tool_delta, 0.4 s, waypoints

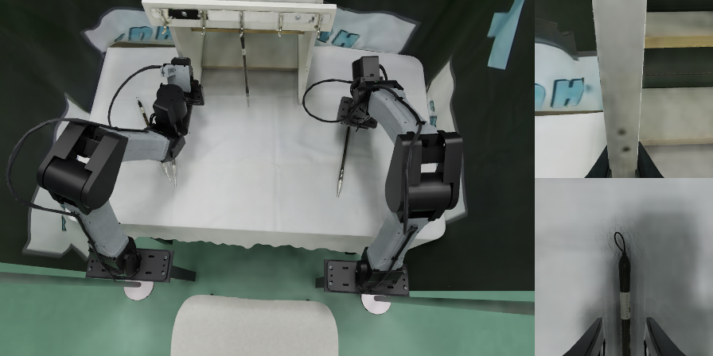R 244 826 458, 6 96 29, 97 1 -23, 26. L -206 737 552, 3 16 99, 100 1 -3, 12. Camera 871, 1 95 32, 100 -1 0

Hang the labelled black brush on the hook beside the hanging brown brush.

R491501532499493499501 L500500500500500500494
